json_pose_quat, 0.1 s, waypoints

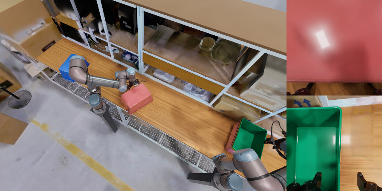R 412 -872 245, 3 8 -100, -5 -100 -8, 68. L 368 476 121, 0 0 -100, -91 41 0, 88. Camera -303 -58 1479, 41 25 -88, 51 -86 0
{"right": {"position": [0.412, -0.872, 0.245], "rotation": [0.038, -0.999, 0.027, -0.015], "gripper": 0.068}, "left": {"position": [0.368, 0.476, 0.121], "rotation": [0.000, 0.542, -0.840, -0.002], "gripper": 0.088}}

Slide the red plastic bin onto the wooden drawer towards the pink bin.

{"right": {"position": [0.411, -0.872, 0.246], "rotation": [0.040, -0.999, 0.028, -0.019], "gripper": 0.069}, "left": {"position": [0.365, 0.447, 0.121], "rotation": [0.000, 0.518, -0.856, -0.002]}}
